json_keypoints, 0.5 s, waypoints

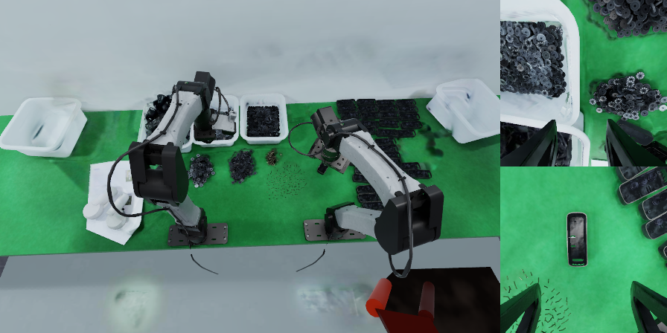R 207 -221 112, 23 -21 -95, -60 -80 4, 78. L 309 186 144, 16 3 -99, -99 -3 -17, 43. Camera -184 41 838, 46 0 -89, -3 -100 -2
{"right": {"points": [180.0, -195.0, 226.3, 236.8, -181.4, 110.5, 178.1, -260.2, 114.2]}, "left": {"points": [289.0, 181.9, 261.8, 277.5, 185.1, 138.3, 340.0, 186.9, 148.8]}}

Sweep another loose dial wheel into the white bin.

{"right": {"points": [179.5, -192.4, 245.8, 240.4, -178.3, 132.2, 180.5, -256.3, 132.9]}, "left": {"points": [285.8, 180.2, 278.7, 275.3, 180.6, 155.0, 338.1, 182.6, 166.1]}}
